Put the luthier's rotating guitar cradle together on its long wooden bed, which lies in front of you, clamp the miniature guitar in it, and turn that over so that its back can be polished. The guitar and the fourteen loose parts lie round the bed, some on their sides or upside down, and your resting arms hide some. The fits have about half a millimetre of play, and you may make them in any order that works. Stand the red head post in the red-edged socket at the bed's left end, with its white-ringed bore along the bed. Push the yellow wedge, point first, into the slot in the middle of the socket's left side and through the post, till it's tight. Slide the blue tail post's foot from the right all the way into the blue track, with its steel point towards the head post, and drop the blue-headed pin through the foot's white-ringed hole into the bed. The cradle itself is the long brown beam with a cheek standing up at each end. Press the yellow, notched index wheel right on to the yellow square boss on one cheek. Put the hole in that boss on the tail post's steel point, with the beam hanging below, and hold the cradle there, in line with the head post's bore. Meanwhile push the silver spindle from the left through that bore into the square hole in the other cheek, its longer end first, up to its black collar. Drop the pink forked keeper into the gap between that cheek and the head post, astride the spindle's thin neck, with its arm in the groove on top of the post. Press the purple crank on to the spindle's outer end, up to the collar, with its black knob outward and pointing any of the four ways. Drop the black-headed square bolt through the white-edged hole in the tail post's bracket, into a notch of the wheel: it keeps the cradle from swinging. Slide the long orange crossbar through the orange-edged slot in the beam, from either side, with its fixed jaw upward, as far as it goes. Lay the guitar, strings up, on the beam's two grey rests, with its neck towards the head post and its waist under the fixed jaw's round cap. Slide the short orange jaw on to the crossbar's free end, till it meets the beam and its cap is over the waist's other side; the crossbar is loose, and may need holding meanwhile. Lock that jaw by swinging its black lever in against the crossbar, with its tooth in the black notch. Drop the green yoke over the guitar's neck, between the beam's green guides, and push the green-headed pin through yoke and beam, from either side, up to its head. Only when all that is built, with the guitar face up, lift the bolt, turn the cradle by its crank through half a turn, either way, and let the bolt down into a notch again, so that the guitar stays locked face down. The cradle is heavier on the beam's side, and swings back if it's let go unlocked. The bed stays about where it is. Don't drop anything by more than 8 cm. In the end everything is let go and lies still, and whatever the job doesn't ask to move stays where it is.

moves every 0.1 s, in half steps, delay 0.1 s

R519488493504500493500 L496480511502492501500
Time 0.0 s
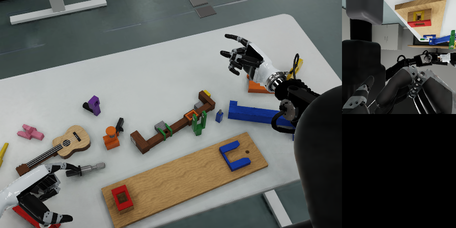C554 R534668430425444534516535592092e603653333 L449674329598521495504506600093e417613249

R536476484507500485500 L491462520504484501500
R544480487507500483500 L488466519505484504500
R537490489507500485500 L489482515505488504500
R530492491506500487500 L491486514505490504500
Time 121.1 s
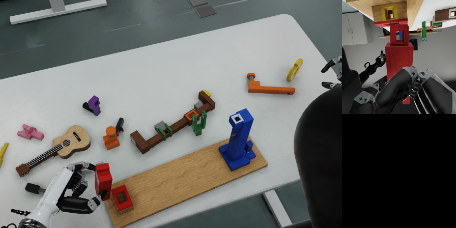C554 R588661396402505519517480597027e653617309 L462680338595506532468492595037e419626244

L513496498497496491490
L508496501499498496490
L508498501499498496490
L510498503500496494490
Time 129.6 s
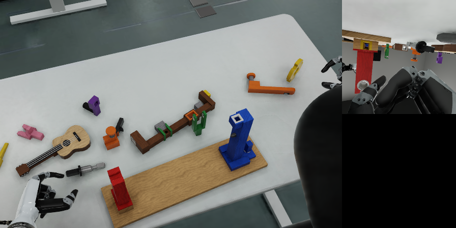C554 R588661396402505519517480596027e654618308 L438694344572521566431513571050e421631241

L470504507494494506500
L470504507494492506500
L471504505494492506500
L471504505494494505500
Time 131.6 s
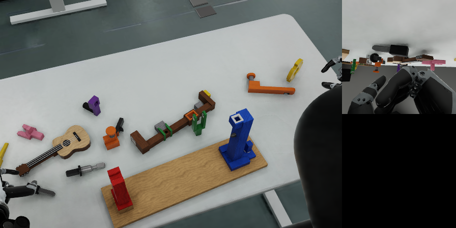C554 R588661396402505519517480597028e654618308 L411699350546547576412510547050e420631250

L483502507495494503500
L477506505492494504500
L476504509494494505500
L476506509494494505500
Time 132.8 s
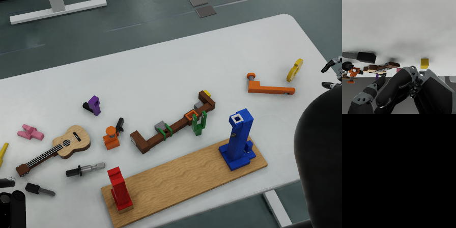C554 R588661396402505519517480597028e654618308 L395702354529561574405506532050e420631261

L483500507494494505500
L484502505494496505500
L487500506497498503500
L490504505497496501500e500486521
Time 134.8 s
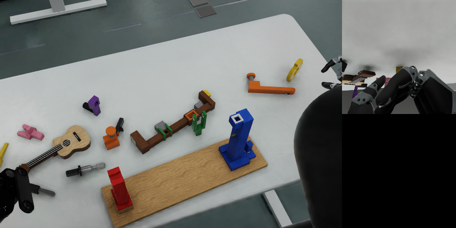C554 R588661396402505519517480597028e654618308 L384706357513571569402500519051e423629276

L499496504
hold
hold
hold
L501504503500500500479
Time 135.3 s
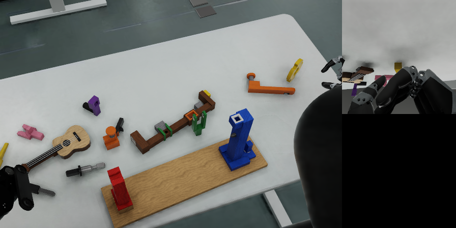C554 R588661396402505519517480597028e654618308 L383704358513571570402499519051e423628277

L503506505500500500479
L501508504500500500492
L501510504
L501512504
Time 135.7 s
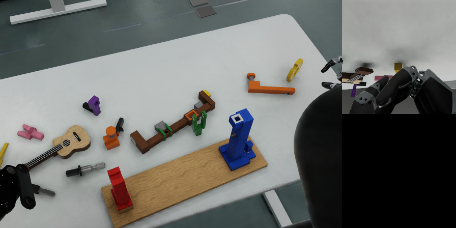C554 R588661396402505519517480597028e654618308 L383705359513570570402499519034e424629278

L503510505e507496517
L503510505e507494519
L500500513
L501504509
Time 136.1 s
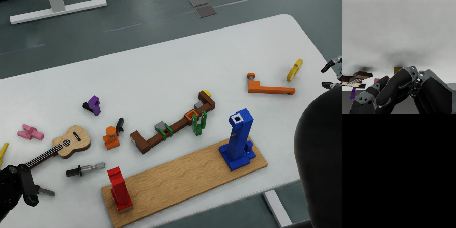C554 R588661396402505519517480597028e654618308 L384707360513571569402499519034e425629280

L503508505
L503510505
L501512504
L501512503
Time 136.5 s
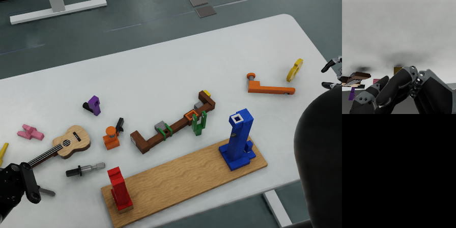C554 R588661396402505519517480597028e654618308 L384709362513571570402499519034e427630282

L503510503
L503510505e510498516
L503510505e509498518
L502502513
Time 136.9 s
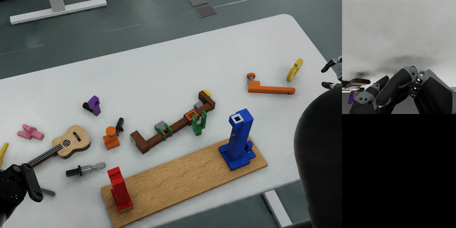C554 R588661396402505519517480597028e654618308 L384711362513571569402500519034e428631284

L501506509
L501506503
L503504499
hold
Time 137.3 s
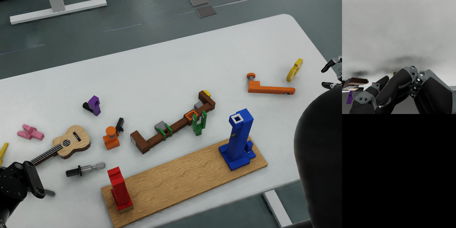C554 R588661396402505519517480597028e654618308 L384711364513571570402499519034e429631286

hold
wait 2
L499502497497500501467
L498500499497500501467
L499498502500500500489
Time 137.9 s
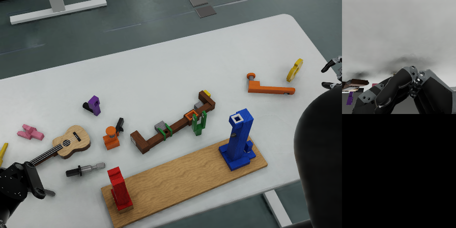C554 R588661396402505519517480597028e654618308 L384712363513571569402499519014e429631286

L499500502500500500489
L500500500500500500489
hold
hold
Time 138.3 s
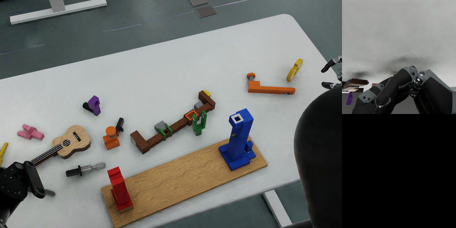C554 R588661396402505519517480597028e654618308 L385712363513571569402499519014e428630284

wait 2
L506478489500508500490
L514458477498518499490
L510458476499518502490
L510472482501514503490
L517484486500512500490
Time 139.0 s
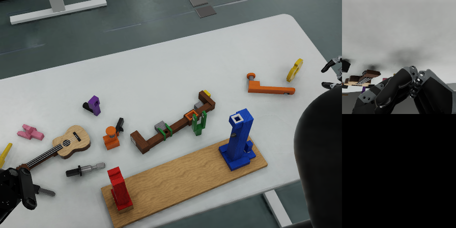C554 R588661396402505519517480597028e654618308 L388706360521572566405500530014e424624279

L519486487500512500490
L519484487499514502490
L516486488499512502490
L517486493502510501490
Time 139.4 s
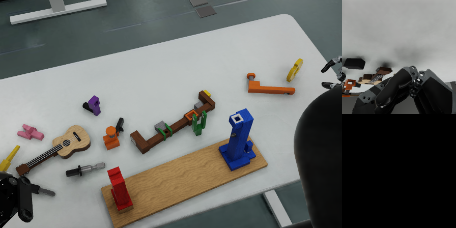C554 R588661396402505519517480597028e654618308 L393704357527572563408499540014e421620275

L521488494502508501490
L523490493500508500490e497478495
L525490493500510500490e497478495
L527480502504510501490
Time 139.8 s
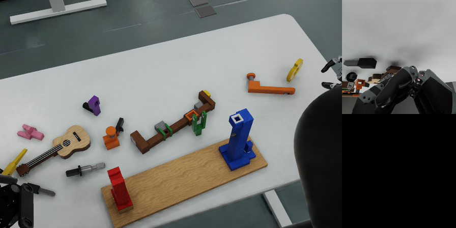C554 R588661396402505519517480597028e654618308 L398702356531572562411499546014e420617273

L526486498502508501490
L525490493500508500490
L518490495502508501490
L517494493502508501490
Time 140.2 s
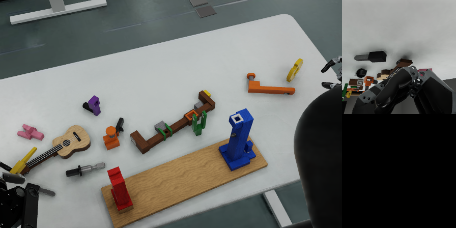C554 R588661396402505519517480597028e654618308 L403700355535572560414499551014e419615271

L521498488500510500490
L523500486499512497490
L523500486501512498490
L524500484500510500490
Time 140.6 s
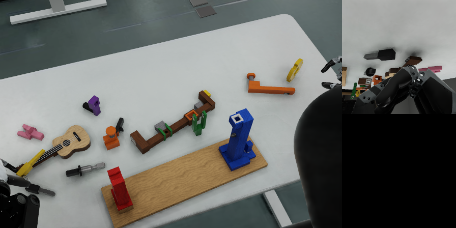C554 R588661396402505519517480597028e654618308 L409700353540571557419499558014e419613269

L524502483498510499490
L519500487501510498490
L518500485503510499490
L519502479500510500490
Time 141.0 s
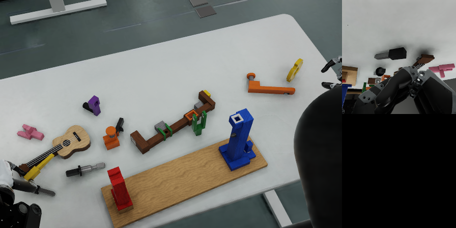C554 R588661396402505519517480597028e654618308 L413700351545571555423499564014e418612267

L519502479500510500490
L519500481502510501490
L519500479502510501490
L520500477503512499490e496502473
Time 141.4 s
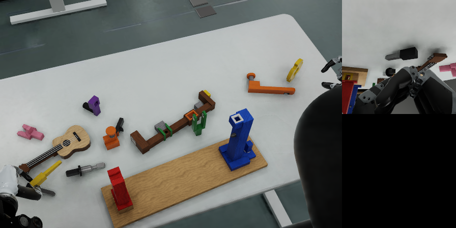C554 R588661396402505519517480597028e654618308 L418700347549571552428499569014e418612264

L516500482501510498490e495504475
L513512473496508499490
L517510478498510499490
L521508479500510500490
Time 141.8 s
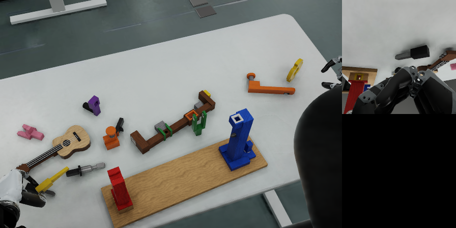C554 R588661396402505519517480597028e654618308 L422700343554570547435499576015e417612260

L521506479500512500490
L521506479500512500490
L521506481500510500490
L518506485500508500490
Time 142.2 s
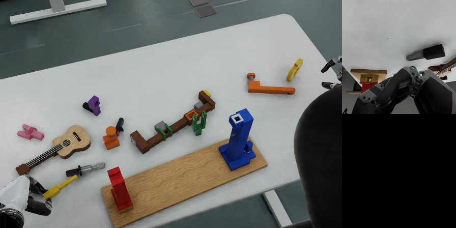C554 R588661396402505519517480597028e654618308 L426701340557570543440498580015e417611258

L516506484498510499490
L519508481498512499490e499506483
L519510479500512500490e499508483
L518520470496510499490
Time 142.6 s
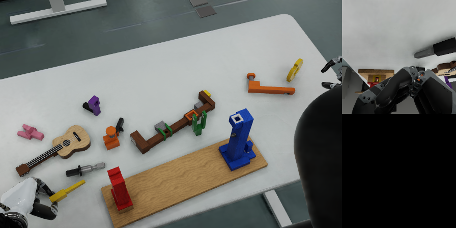C554 R588661396402505519517480597028e654618308 L430702337560570539447498585015e417612257

L518514476497512501490
L518508483500512500490
L512506487498508499490
L514504490498506499490
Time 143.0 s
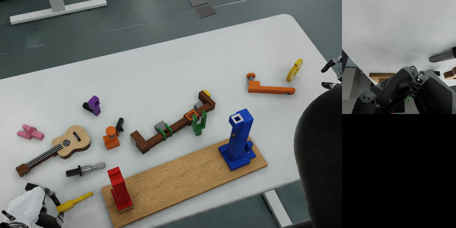C554 R588661396402505519517480597028e654618308 L434705333563570533454499589015e417612255

L517502493500506500490
L516502495
L516504497500504500490
L518504497498506499490e499510491
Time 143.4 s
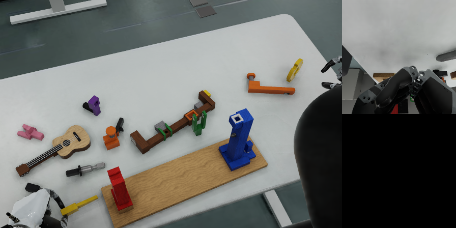C554 R588661396402505519517480597028e654618308 L437705331564571531458499591015e417613255

L516502497e499510489
L513510485496502499490
L511506491498504499490
L509502497
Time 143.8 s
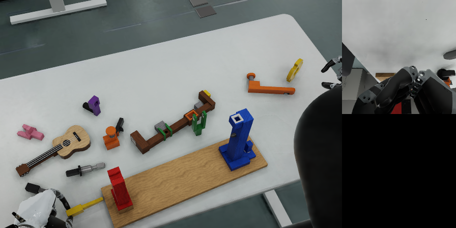C554 R588661396402505519517480597028e654618308 L440705331565571528460500592015e417614254

L510502495500504500490
L512502495
L511502497500504500490
L511504497
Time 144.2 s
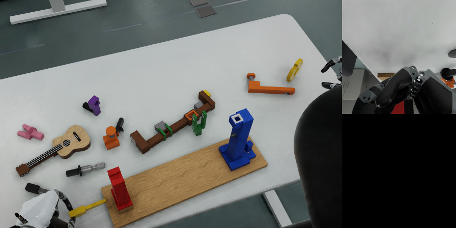C554 R588661396402505519517480597028e654618308 L441706330565571527462499593015e417614254

L513502498
L513502498500504500490
L513502498
L513502498498504499490e501510492
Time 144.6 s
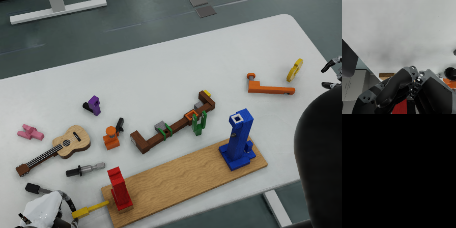C554 R588661396402505519517480597028e654618308 L443706330565571526464499593015e417614254

L511502499e501510490
L504510489
L502504494
hold
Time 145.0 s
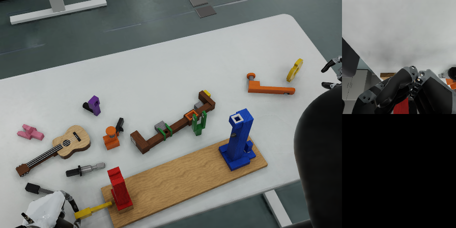C554 R588661396402505519517480597028e654618308 L444706330566571524465500594015e417615253

hold
L502500501503502497490
L502498501504506493490
L499500502
L503500503
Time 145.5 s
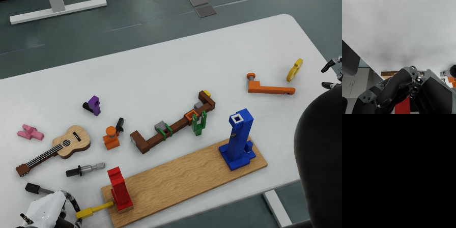C554 R588661396402505519517480597028e654618308 L445706330568569524468500595015e417615253

L507500504
L513500506
L515500507
L515498507
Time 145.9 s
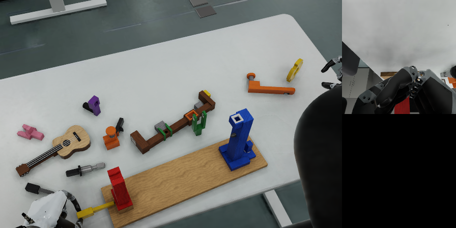C554 R588661396402505519517480597028e654618308 L446706330568569524467500595015e417616253

L513498506
L513498506
L513498506
L515498507
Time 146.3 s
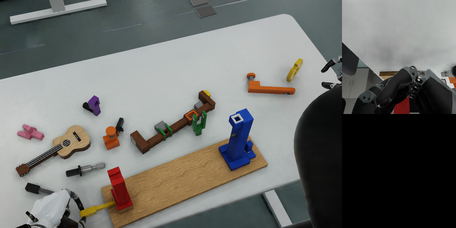C554 R588661396402505519517480597028e654618308 L447706331568569524467500594015e417617254

L515498507
L515498507e501512496
L513498506e502512494
L511506497
